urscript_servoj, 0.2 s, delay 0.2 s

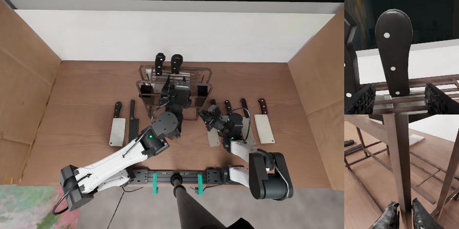R joints 3 79 15 44 -45 -14, 313 -124 136, 64 72 -26, 74 -67 0, 11. L joints -59 71 61 21 -52 15, 305 19 445, 99 -8 14, -7 -99 -12, 49. Camera -8 39 895, 38 -1 -93, 0 -100 1
servoj([0.0457, 1.3788, 0.2646, 0.7622, -0.7785, -0.2484]) # right
rq_move(224) # right
servoj([-1.0336, 1.2309, 1.0685, 0.3630, -0.9109, 0.2626]) # left
rq_move(119) # left

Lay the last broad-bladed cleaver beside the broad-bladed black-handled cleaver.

servoj([0.0445, 1.3800, 0.2590, 0.7610, -0.7823, -0.2381]) # right
rq_move(255) # right
servoj([-1.0431, 1.2210, 1.0927, 0.3829, -0.9199, 0.2766]) # left
rq_move(118) # left
